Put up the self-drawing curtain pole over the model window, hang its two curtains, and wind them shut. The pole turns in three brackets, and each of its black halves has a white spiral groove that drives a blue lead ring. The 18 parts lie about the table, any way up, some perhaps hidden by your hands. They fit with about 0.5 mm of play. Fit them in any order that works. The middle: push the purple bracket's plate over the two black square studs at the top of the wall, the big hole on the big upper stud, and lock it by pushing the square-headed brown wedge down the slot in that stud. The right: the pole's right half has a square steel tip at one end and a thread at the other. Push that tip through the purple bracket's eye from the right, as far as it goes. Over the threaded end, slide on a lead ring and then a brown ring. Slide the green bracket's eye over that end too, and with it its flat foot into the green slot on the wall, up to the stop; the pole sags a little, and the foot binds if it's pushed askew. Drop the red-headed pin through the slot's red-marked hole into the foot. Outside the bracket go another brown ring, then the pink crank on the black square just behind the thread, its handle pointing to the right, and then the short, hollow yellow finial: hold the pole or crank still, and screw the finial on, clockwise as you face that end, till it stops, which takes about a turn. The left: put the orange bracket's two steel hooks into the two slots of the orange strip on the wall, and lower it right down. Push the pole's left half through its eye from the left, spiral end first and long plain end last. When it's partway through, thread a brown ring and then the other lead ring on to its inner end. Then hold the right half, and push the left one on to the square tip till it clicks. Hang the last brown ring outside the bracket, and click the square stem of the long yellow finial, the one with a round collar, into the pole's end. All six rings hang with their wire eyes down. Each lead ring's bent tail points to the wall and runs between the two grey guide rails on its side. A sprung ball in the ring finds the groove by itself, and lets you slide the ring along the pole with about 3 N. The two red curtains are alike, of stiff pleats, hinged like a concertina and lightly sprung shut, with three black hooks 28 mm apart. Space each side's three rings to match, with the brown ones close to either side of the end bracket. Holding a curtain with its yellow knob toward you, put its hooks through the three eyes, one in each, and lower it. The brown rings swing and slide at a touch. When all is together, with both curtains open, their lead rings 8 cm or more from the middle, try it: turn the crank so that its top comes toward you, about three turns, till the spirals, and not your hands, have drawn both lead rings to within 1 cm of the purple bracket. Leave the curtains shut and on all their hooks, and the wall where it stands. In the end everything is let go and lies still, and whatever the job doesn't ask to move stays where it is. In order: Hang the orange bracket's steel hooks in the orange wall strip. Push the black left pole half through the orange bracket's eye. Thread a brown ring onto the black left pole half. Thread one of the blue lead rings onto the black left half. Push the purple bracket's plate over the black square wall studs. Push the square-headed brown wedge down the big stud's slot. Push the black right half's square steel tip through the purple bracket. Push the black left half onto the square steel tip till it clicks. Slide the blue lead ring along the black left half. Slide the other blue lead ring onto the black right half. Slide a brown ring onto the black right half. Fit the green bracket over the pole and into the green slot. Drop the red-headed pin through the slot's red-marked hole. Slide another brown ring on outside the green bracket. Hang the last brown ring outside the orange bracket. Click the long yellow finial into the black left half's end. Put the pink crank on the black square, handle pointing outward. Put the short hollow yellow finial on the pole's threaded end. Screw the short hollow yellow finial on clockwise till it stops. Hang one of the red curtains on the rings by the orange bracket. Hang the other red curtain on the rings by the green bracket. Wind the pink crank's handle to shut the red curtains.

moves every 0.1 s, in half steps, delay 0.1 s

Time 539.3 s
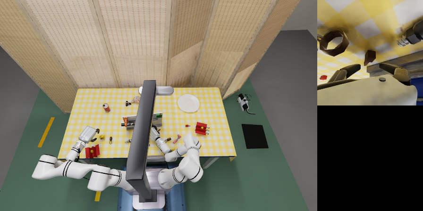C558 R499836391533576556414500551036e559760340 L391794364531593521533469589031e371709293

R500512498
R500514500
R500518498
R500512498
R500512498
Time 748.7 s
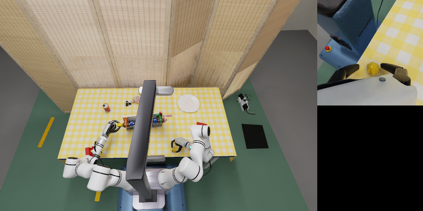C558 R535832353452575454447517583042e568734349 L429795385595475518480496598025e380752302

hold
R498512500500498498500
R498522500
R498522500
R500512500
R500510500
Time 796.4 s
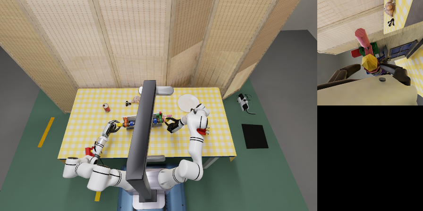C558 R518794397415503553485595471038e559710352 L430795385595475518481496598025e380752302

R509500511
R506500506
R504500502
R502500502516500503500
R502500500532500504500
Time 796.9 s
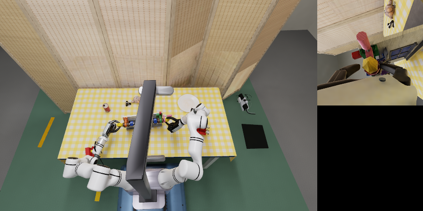C558 R519794398415502553486596475039e560709352 L430795385595475518481496598025e380752302

R502502502534504504500
R502500504534506506500
R502500504534506506500
R502502504534504506500
R502500506534504506500
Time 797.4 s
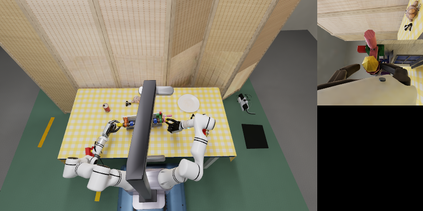C558 R519795397415481549482598507039e568705348 L430795385595475518481496598025e380752302

R502500506532504506500
R502500506532504508500
R500500504534504508500
R500502502532504508500
R498500504532504508500
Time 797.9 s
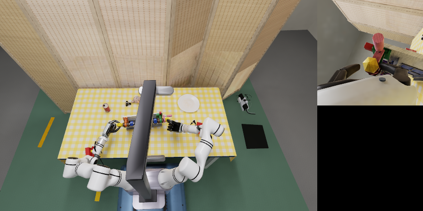C558 R519795397416462539477589539039e580714344 L430795385595475518481496598025e380752302

R500500504534504508500
R500500504533504510500
R500498504533502510500
R498496504534502508500
R500496504536502508500
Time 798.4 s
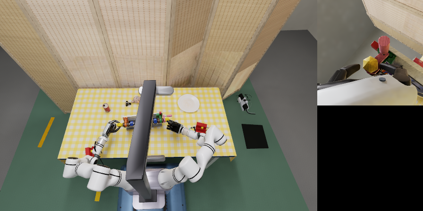C558 R519795397419447525473571565039e588730338 L430795385595475518481496598025e380752302

R500498504536502508500
R498498502522500505500
R498496502506500504500
R500496502
hold
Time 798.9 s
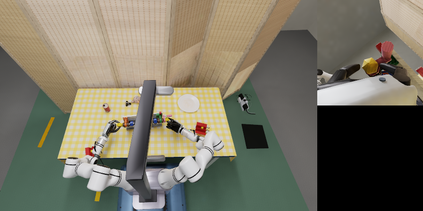C558 R519795398421440514471557577039e587741335 L430795385595475518481496598025e380752302

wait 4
R502500500484500501500
R504502500468498502500
R504502500480498499460
R502502498496498496460
R500504498498500498479
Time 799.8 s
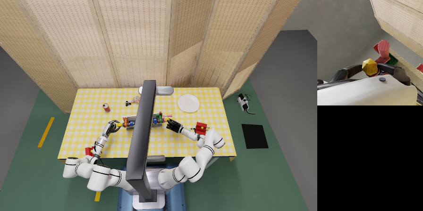C558 R519795398422441522470566569026e588735337 L430795385595475518481496598025e380752302

R500504498498500500479
R500504498500500500479
R498502498484500493490
R496500498469500488490
R496500498465498488490
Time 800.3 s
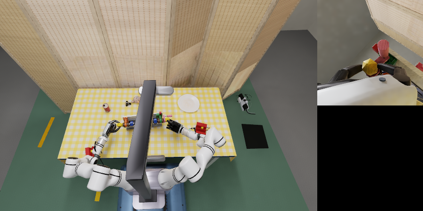C558 R519795398421445527471572563026e587731338 L430795385595475518481496598025e380752302

R496500498464498492490
R496500496466498492490
R496500496466496492490
R496500496466496492490
R496500496468496492490
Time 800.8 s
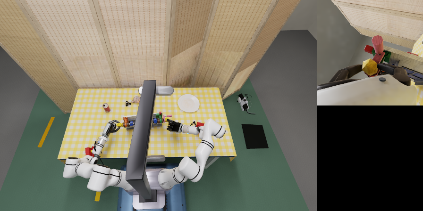C558 R519795398419462544477591535026e581713343 L430795385595475518480496598025e380752302

R496500496466496494490
R498498496466496494490
R498498496468494494490
R498498496466496494490
R496500496466496494490
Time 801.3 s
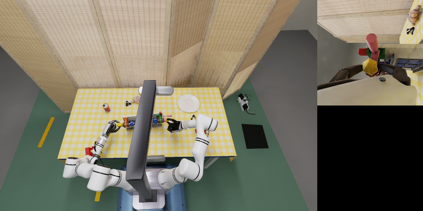C558 R519794398417482553481598504025e569705348 L430795385595475518481496598025e380752302

R496500494466496494490
R496500494464496496490
R496500494464496496490
R496500494480496497490
R496500494494496500490
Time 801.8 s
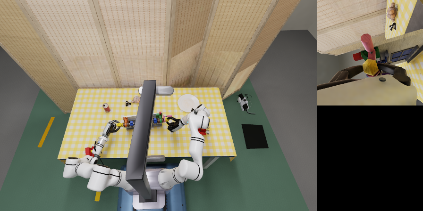C558 R519794399417502555486596474026e561708352 L430795385595475518481497598025e380752302

R496500494
R496500494
R496500494
R496500494
R496500494
R496500494
R496500496
R496500496
R496500496
R496500496
R496500496
R496500496
R496500496
R496500496
R496500496
R496500496
R496500496500498500520 L500500500500500500520
R496500496500498500520 L500500500500500500520
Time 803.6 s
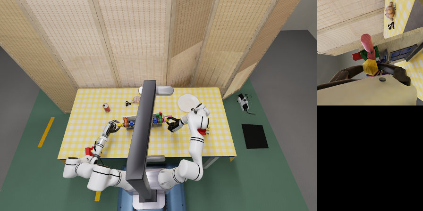C558 R519794398416503555486595473026e560709352 L430795385595475518481496598025e380752302

R496500496500498500516 L500500502500500500513
R505498512504502498505 L496500502500500500505
R507498515 L496500502
R505498510
R504498506
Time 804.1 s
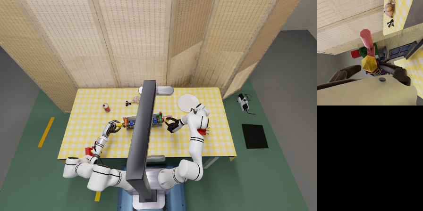C558 R518794397416504553486595472035e560709352 L430795385595475517481496598034e381752302

hold
hold
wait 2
R527498486498502502500 L472498496498500502500
R552496469 L446498492498500504500
R559498464496504502500 L438500492499498508500
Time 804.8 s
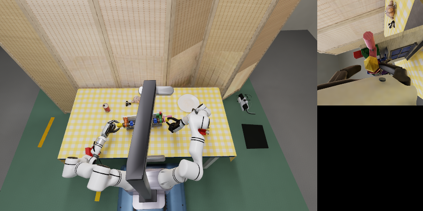C558 R522794396416503554485595473035e562709351 L426794385595475518481497598034e379750302

R531498482489514511500 L459498489497498522495
R512496497483524519500 L473492488492498534495
R502494502482526523500 L469480486490498533500
R502494502482526523500 L465476482488496533500
R502496502480526523500 L461474477490496535500
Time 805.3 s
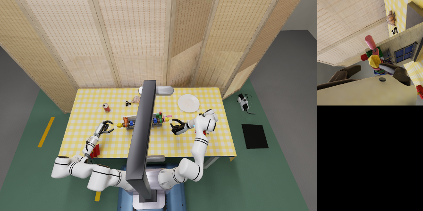C558 R529793394427500568468589466035e570711349 L417793382598500520480498598034e373735299

R502494502480524523500 L462474473490498533500
R502494504480524525500 L456478471490498535500
R504492506480524525500 L456482467490496535500
R504494504478524523500 L454488463490496535500
R506494504478522523500 L455492461488496535500
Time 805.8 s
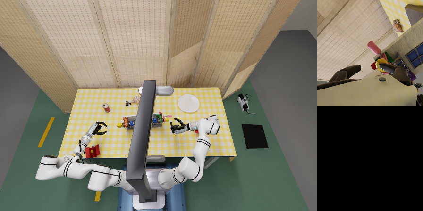C558 R531792396445501584443573462035e576717347 L406788375592534520479499598034e371712293

R506494502478522523500 L453500461488496535500
R508494503478522523500 L453508459490496535500
R508492503478524523500 L453518457490496535500
R510494503476524522500 L455524457488496533500
R512494503476522522500 L457532459488496531500
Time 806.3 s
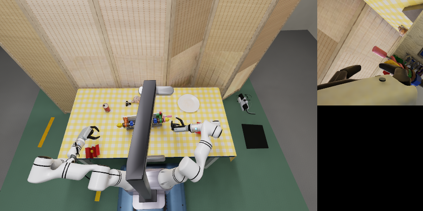C558 R534791397464511593423552464035e580721345 L394790365574564518476500597034e374699288

R514492501478522523500 L459538459490496533500
R514496497476522522500 L461544459490496531500
R516496497477522520500 L466548464490496529500
R510494499487512511500 L483532479493496516500
R510494499485512513500 L487534479495496516500
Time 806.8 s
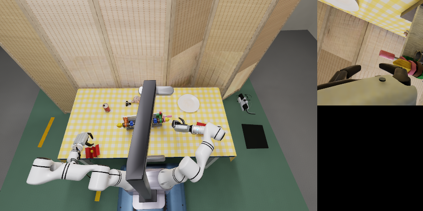C558 R538790397479525595409530472035e584722342 L383800355551585513474501597034e374699287

R516496497479518519500 L476548474492498530500
R512496497487512511500 L489538479493496514500
R514496495485512511500 L493538485495496516500
R520498495477518516500 L481550481492498530500
R525498492475522520500 L490558477490496527500
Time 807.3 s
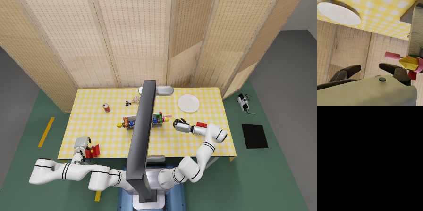C558 R542790396488539591403515481035e586721340 L376810350529595508472501596034e372707288

R525498492475522520500 L493554483492496532500
R525498490473522520500 L501546492492496532500
R527498490475520518500 L508540495492496530500
R527498488475520518500 L510522499497498514500
R529500486475522518500 L512510499
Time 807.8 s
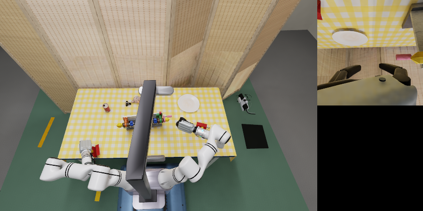C558 R549790394496559580400495499035e590719337 L374821347500600500470500595034e370724294

R529500486475522518500
R529502486473520518500
R529504486475520518500
R531504484475522518500
R529504482475522520500
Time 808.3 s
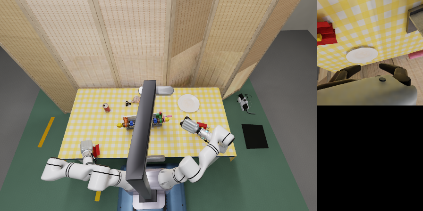C558 R556791390498577564404480521035e593716333 L374822347500600500470500595034e371726294

R529504484475520518500
R529506484475520520500
R529504484477522520500
R527506482477522520500
R527506484477522520500
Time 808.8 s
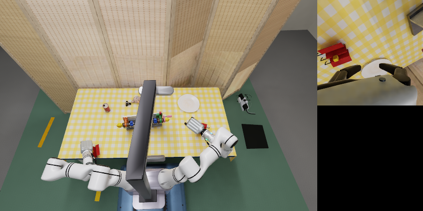C558 R563792386493589545416470545035e595714330 L374822347500600500470500595034e371726294

R527506484477522520500
R525504484477522520500
R523504486479522521500
R523506486481522521500
R521506485480522523500
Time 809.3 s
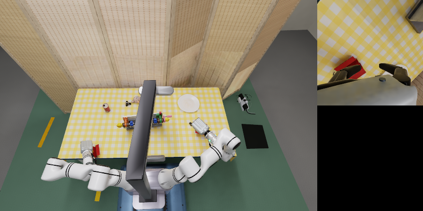C558 R570793382481594527434467567035e597712327 L374822347500600500470500595034e371726294

R519504487480522523500
R513502493489514513500
R511504493494508506500
R509504493493506508500
R513504491495506508500
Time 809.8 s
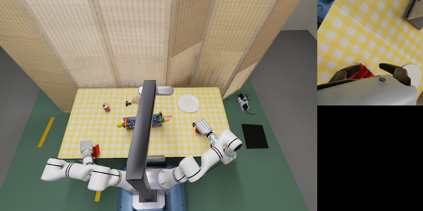C558 R573794379471594519448468579035e599711325 L374822347500600500470500595034e371726294

R513504491496506506500
R509502491496506506500
R509502493496506506500
R506500496
hold
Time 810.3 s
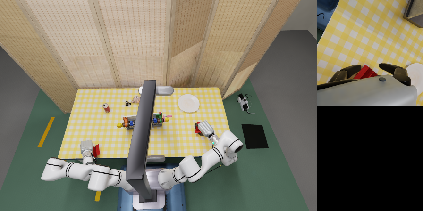C558 R576795377467593517454469583036e600712324 L374822347500600500470500595034e371726294

hold
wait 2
L500510502
L500520502
L502522500
L502514498
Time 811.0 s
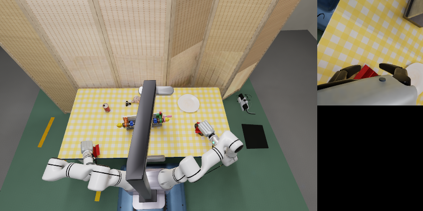C558 R576795377467593517455469583036e600712323 L374824347500600500470500595034e371728294

L500512498
L500512500
L500514500
L500510500
L500508498
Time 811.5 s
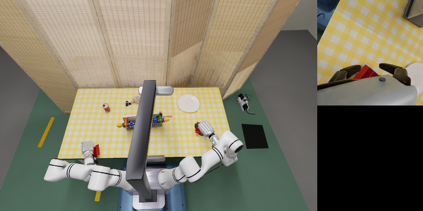C558 R576795377467593517455469583036e600712323 L374828347500600500470500595034e371731294

L500510500
L500508500
L500506500
L500502500500500500468
L500500498500500500468
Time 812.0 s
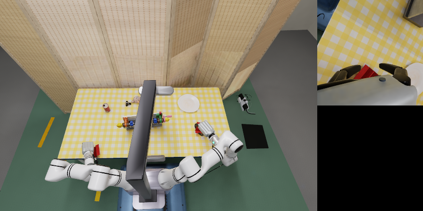C558 R576795377467593517455469583036e600712323 L374829347500600500470500595024e371733294

L500500498500500500489
L500500500500500500489
L500500500500500500489
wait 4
L513464511
L527428520
L538436533503500486490
